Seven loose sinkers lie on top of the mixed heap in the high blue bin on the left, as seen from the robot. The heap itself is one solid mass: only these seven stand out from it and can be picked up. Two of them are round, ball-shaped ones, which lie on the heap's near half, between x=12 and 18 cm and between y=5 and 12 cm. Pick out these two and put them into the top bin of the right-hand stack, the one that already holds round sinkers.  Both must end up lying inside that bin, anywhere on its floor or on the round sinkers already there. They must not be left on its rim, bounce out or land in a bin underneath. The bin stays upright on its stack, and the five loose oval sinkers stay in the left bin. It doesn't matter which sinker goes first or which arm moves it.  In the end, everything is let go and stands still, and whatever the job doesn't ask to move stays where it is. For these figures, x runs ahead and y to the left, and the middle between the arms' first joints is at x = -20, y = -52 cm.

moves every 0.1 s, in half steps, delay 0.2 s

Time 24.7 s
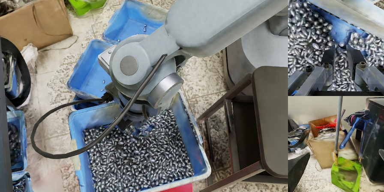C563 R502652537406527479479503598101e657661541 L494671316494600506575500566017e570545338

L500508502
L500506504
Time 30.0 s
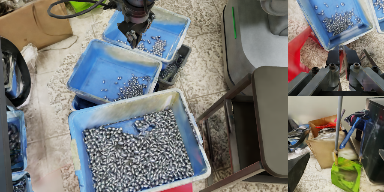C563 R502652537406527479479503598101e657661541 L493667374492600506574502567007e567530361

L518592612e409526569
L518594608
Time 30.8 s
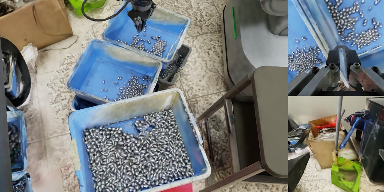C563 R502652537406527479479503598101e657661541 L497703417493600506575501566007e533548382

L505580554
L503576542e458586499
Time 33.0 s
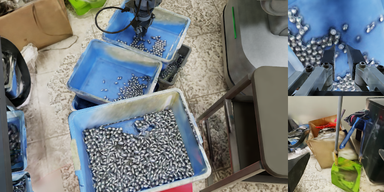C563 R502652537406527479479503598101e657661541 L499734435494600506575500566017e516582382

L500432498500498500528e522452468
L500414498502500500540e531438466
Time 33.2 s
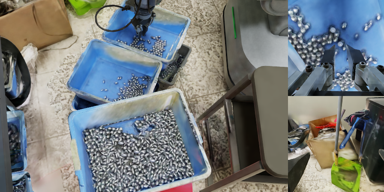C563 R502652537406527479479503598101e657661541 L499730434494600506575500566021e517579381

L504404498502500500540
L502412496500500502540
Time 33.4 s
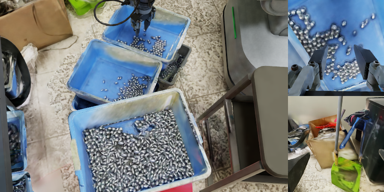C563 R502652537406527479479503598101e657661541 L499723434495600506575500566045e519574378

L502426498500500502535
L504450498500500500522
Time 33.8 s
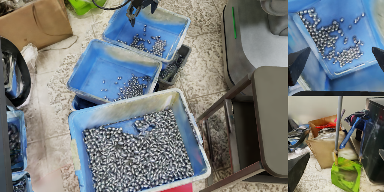C563 R502652537406527479479503598101e657661541 L499707434494600506575500566095e525562374

L498492494
L502500496
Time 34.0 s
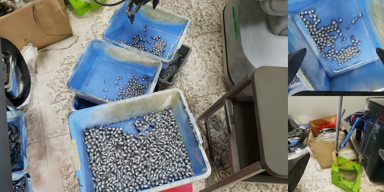C563 R502652537406527479479503598101e657661541 L500704434494600507575500566101e527559375

hold
hold
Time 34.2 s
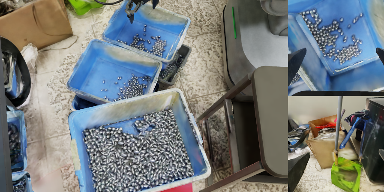C563 R502652537406527479479503598101e657661541 L500704434494600506575500566101e527558376

hold
hold
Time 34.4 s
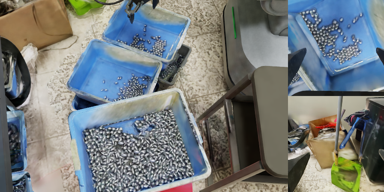C563 R502652537406527479479503598101e657661541 L500704434494600506575500566101e527557376

hold
hold
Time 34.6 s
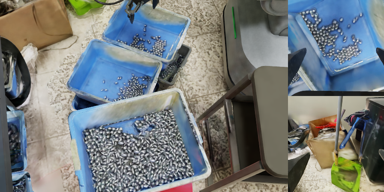C563 R502652537406527479479503598101e657661541 L500704434494600506575500566101e527557376

hold
hold
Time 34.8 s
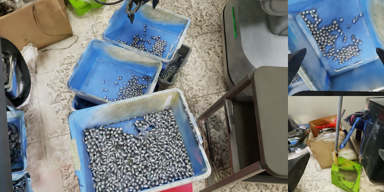C563 R502652537406527479479503598101e657661541 L500704434494600506575500566101e527557376

hold
hold
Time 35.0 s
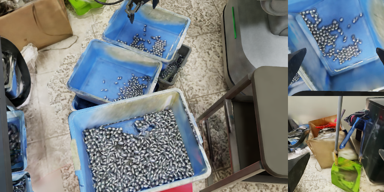C563 R502652537406527479479503598101e657661541 L500704434494600506575500566101e527557376

hold
hold
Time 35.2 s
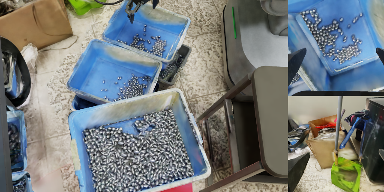C563 R502652537406527479479503598101e657661541 L500704433494600506575500566101e527557376

hold
hold
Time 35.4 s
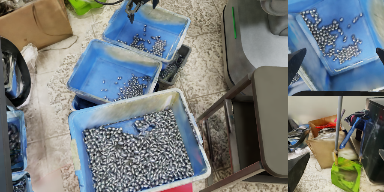C563 R502652537406527479479503598101e657661541 L500704433494600506575500566101e527557376

done
